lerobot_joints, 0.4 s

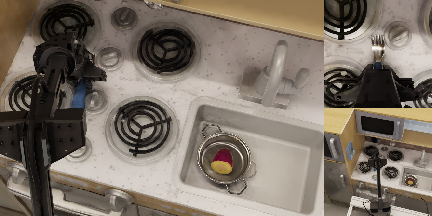R joints 17 46 -11 -3 46 14, 415 121 20, 15 0 -99, 7 -100 1, 18. Camera 4 -132 900, 41 10 -91, 24 -97 0
{"j1.pos": 17.1, "j2.pos": 45.9, "j3.pos": -11.4, "j4.pos": -2.8, "j5.pos": 46.0, "j6.pos": 14.4, "grip.pos": 35}

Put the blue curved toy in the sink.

{"j1.pos": 15.9, "j2.pos": 41.6, "j3.pos": -10.2, "j4.pos": -1.8, "j5.pos": 48.9, "j6.pos": 13.1, "grip.pos": 0}
